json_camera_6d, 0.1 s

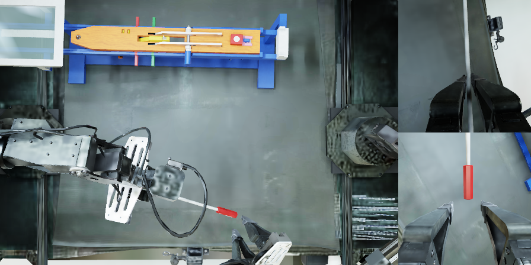R 91 210 647, -38 -54 75, 46 -81 -36, 34. L -98 117 599, 32 40 86, -21 91 -35, 5. Camera 839, 0 -2 -100
{"right": {"position": [0.091, 0.210, 0.647], "rotation": [-0.803, -0.205, -0.559, 0.457, -0.815, -0.357], "gripper": 0.034}, "left": {"position": [-0.098, 0.117, 0.599], "rotation": [0.923, 0.067, -0.379, -0.210, 0.913, -0.351], "gripper": 0.005}}

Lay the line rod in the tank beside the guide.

{"right": {"position": [0.091, 0.210, 0.647], "rotation": [-0.803, -0.205, -0.559, 0.457, -0.815, -0.358], "gripper": 0.034}, "left": {"position": [-0.092, 0.118, 0.608], "rotation": [0.932, 0.057, -0.357, -0.195, 0.911, -0.363], "gripper": 0.000}}
